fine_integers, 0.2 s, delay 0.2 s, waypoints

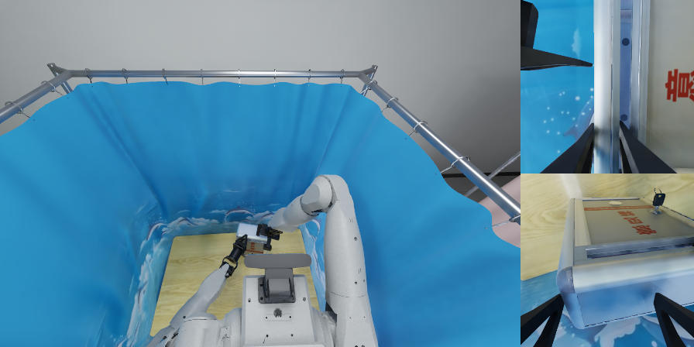R 511 -11 330, 26 22 -94, 13 96 26, 90. L 498 108 318, 88 -47 -2, 0 4 -100, 24. Camera -42 67 1440, 69 -4 -72, -2 -100 3
51118,-1083,33028,2391,28681,3585,9000,49763,10758,31782,-9129,15862,-15228,2401

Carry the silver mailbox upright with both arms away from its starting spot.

51199,3443,31502,2901,28459,3844,8910,49644,14168,31443,-8249,15832,-16183,0
